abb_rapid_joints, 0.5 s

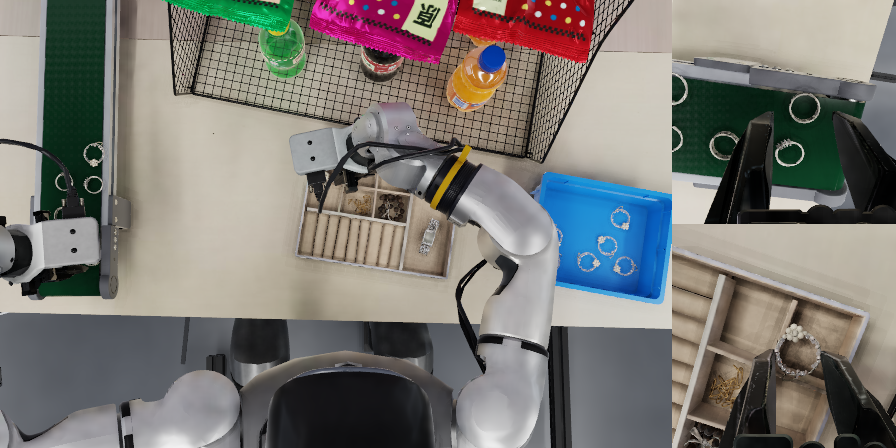R joints -79 -28 75 20 25 38 63, 293 8 33, -11 32 -94, 98 16 -6, 26. L joints -62 116 -81 4 -36 -14 -74, 175 326 118, 5 -26 -97, -99 -16 0, 32. Camera 142 14 866, 9 -1 -100, 0 -100 0
T_ROB_R: MoveAbsJ [-79.5,-27.9,75.1,20.1,25.4,37.9,63.1], vmax, fine, tool0;
T_ROB_R: g_MoveTo 26.1;
T_ROB_L: MoveAbsJ [-62.3,115.9,-80.6,3.5,-35.5,-13.6,-73.7], vmax, fine, tool0;
T_ROB_L: g_MoveTo 32.3;

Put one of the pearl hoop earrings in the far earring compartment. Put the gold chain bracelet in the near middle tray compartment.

T_ROB_R: MoveAbsJ [-80.9,-27.8,74.4,20.0,25.1,37.6,61.8], vmax, fine, tool0;
T_ROB_R: g_MoveTo 15.7;
T_ROB_L: MoveAbsJ [-61.7,116.2,-81.0,3.7,-35.9,-13.8,-73.4], vmax, fine, tool0;
T_ROB_L: g_MoveTo 31.6;
